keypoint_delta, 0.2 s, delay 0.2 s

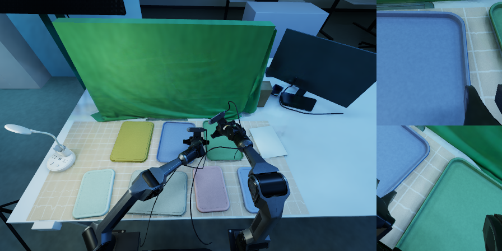R 183 703 556, -15 70 70, 83 -29 48, 0. L 60 800 543, 1 67 74, 100 1 -2, 25. Camera 870, 2 78 63, 100 -2 0

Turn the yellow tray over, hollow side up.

R463510496483502491482503493 L454461510506518482492512488
